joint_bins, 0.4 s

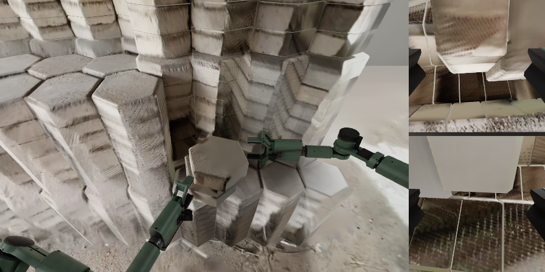R joints 133 -46 -133 -73 -27 -47 -2, 642 -202 702, 24 96 -13, 3 12 99, 75. L joints 59 86 7 -103 58 88 -5, 478 21 699, 89 -44 -12, -10 6 -99, 75. Torso joints 363. Base. Head -4 42. Camera 103 -7 1254, 75 -4 -66, -5 -100 0

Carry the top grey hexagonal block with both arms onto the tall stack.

128 128 128 128 128 128 128 255 127 124 127 124 126 126 128 254 128 128 128 128 128 128
